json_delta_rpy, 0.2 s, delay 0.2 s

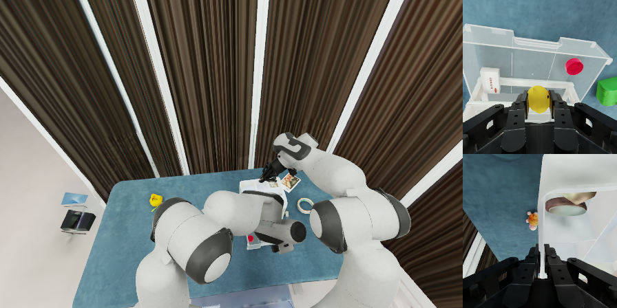R 591 -79 241, -7 62 -78, -99 -12 0, 5. L 383 -88 103, 43 20 -88, -29 95 8, 25. Camera -70 67 1103, 70 1 -71, -1 -100 -2

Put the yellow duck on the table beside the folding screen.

{"right": {"grip": 0.00}, "left": {"position": {"x": -0.3, "y": -0.1, "z": -0.6}, "rotation": {"roll": 0.0, "pitch": 0.1, "yaw": 0.1}, "grip": 0.00}}
